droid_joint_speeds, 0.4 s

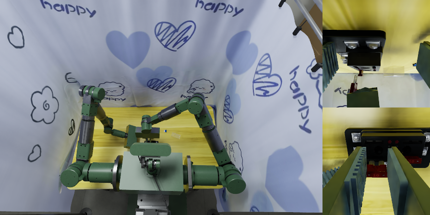R joints -132 -118 162 -96 -34 -52 -85, 270 59 55, -11 1 -99, -1 -100 -1, 18. L joints -34 98 -107 130 -114 45 11, 280 86 22, 0 -80 -60, 100 0 -1, 66. Camera -158 -47 1252, 50 2 -86, 3 -100 -1

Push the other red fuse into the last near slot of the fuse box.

[-0.01, -0.02, -0.01, 0.01, -0.01, 0.01, 0.00, 0.96, 0.00, 0.00, 0.00, 0.00, 0.00, 0.00, 0.00, 0.23]
